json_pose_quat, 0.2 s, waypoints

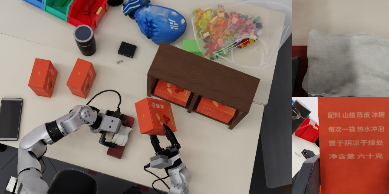R 308 -137 166, 71 67 24, 38 -64 66, 49. L 280 -17 47, -4 -75 -66, -100 4 1, 81. Camera 42 -174 1392, 28 8 -96, 30 -95 0
{"right": {"position": [0.308, -0.137, 0.166], "rotation": [0.002, -0.451, -0.422, -0.787], "gripper": 0.049}, "left": {"position": [0.280, -0.017, 0.047], "rotation": [0.302, 0.633, -0.655, 0.282], "gripper": 0.081}}

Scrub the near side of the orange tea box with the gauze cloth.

{"right": {"position": [0.316, -0.138, 0.154], "rotation": [-0.095, -0.465, -0.457, -0.752], "gripper": 0.007}, "left": {"position": [0.282, -0.016, 0.045], "rotation": [0.297, 0.635, -0.656, 0.279], "gripper": 0.082}}
